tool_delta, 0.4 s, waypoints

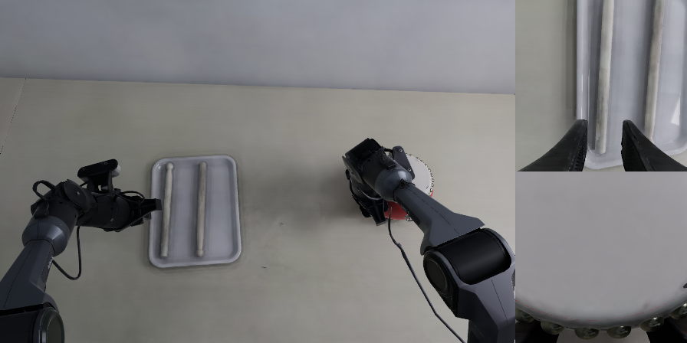R 251 895 421, 25 96 13, 28 6 -96, 58. L -224 830 347, 30 90 31, 94 -33 6, 24. Camera 944, 1 88 47, 100 -1 0

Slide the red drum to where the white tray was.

R514501502498500505500 L500500500500500500501
